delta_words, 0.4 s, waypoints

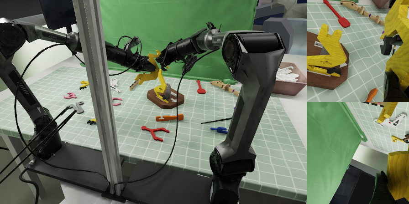R 36 277 788, -55 47 70, -53 45 -72, 39. L -6 308 746, 82 44 35, 55 -47 -69, 8. Camera 531, 0 54 84, 100 0 0

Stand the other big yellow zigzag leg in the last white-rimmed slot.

R right 21 up 17 near 26 tipaway 0 L right 0 close 8
